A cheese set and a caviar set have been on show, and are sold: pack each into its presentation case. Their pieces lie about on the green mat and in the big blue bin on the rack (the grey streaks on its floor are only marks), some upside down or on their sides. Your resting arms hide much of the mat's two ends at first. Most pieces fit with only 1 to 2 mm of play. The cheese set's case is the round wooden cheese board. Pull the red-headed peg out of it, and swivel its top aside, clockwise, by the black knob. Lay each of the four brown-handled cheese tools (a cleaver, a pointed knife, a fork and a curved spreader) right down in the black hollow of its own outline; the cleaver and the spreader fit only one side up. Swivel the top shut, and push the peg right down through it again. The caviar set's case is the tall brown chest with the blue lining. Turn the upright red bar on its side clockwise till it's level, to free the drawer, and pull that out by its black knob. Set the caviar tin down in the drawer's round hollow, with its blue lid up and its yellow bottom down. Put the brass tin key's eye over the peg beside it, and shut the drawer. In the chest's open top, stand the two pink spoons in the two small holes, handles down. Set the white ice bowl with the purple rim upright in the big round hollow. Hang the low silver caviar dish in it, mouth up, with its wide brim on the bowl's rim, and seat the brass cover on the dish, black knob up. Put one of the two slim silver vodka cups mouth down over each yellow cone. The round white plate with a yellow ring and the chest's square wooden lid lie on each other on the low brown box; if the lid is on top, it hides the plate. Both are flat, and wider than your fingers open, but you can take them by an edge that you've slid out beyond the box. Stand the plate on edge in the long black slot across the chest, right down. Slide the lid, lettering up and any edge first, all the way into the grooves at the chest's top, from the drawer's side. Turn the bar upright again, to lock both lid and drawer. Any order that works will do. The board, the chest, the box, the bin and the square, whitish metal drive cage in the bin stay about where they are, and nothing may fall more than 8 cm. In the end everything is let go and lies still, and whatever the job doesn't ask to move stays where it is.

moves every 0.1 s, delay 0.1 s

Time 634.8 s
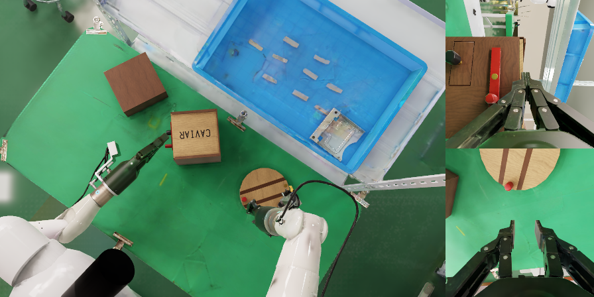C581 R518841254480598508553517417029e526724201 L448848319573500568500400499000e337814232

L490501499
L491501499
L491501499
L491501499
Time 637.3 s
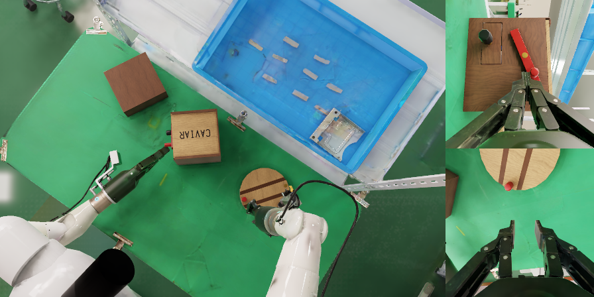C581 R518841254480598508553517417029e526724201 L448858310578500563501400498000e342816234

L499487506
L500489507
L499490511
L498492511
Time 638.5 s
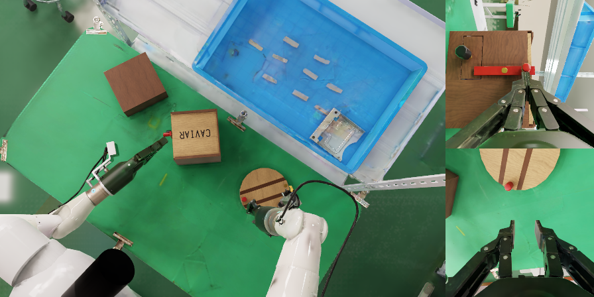C581 R518841254480598508553517417029e526724201 L447851316578500563501400499000e335812238

L478497491
L474493495
L474492499
L486495501
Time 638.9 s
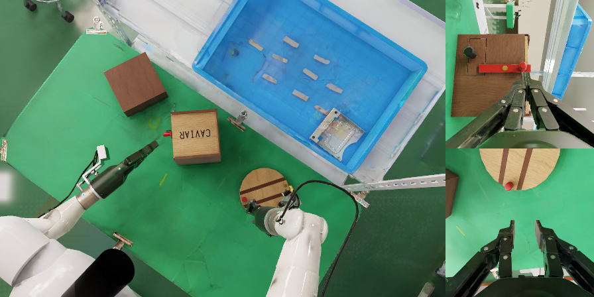C581 R518841254480598508553517417029e526724201 L439850313578500563501400499000e330809237

L483485501500500500540
L474472500500500500540
L480482501501500500540
L494495501500500500540
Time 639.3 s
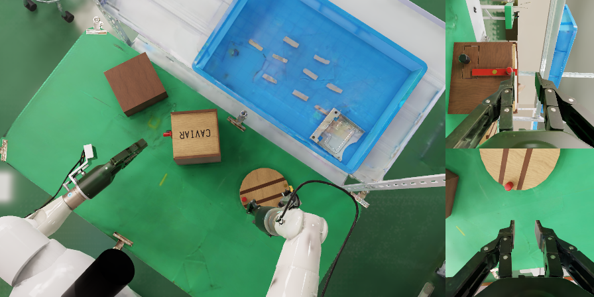C581 R518841254480598508553517417029e526724201 L431843313578500562501400499034e323803238

L500500501500500500530
L500500501500500500517
L500500501500500500505
hold
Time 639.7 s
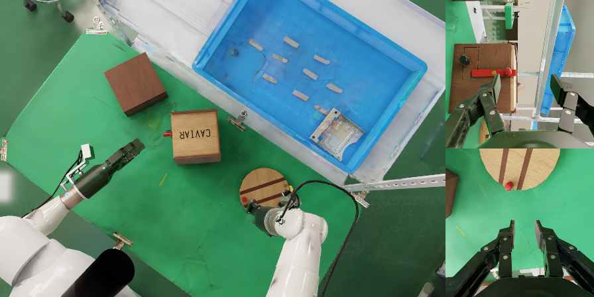C581 R518841254480598508553517417029e526724201 L430843313578500562501400499070e322801238

hold
hold
hold
hold
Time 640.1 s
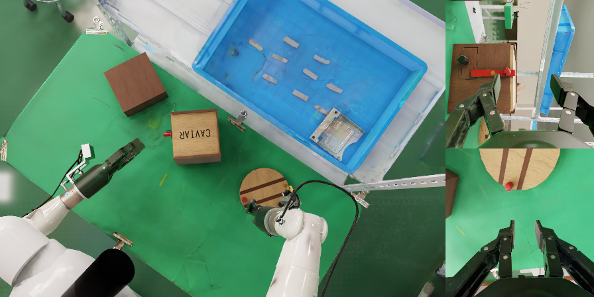C581 R518841254480598508553517417029e526724201 L430842313578500562501400499070e322801238

hold
hold
hold
hold
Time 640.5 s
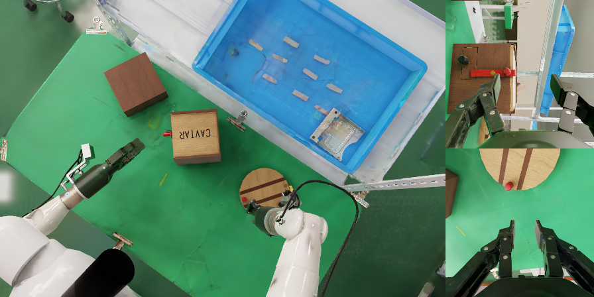C581 R518841254480598508553517417029e526724201 L430842313578500562501400499070e322801238

hold
hold
hold
hold
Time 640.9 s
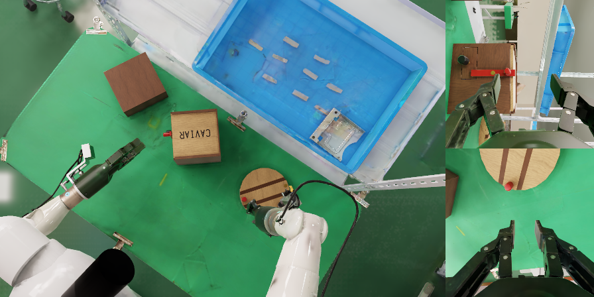C581 R518841254480598508553517417029e526724201 L430843313578500562501400499070e322801238

hold
hold
hold
hold
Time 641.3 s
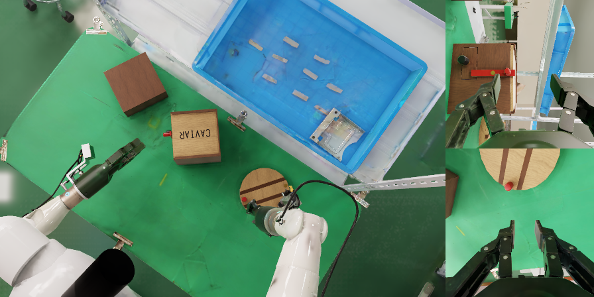C581 R518841254480598508553517417029e526724201 L430843313578500562501400499070e322801238

done
